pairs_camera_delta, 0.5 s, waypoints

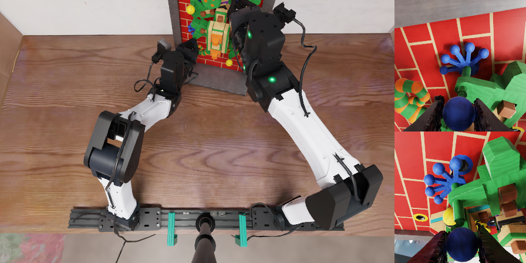R 99 -308 592, -16 -90 40, 20 37 91, 23. L -15 -287 810, 31 -83 46, 20 -42 -89, 23. Camera 873, -1 -34 -94

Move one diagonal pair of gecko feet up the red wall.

R: position x=+3 y=+1 z=+0 rotation rx=-0.1 ry=+0.1 rz=+0.7 grip=-11 | L: position x=+0 y=+0 z=+0 rotation rx=+0.0 ry=+0.0 rz=+0.0 grip=-11
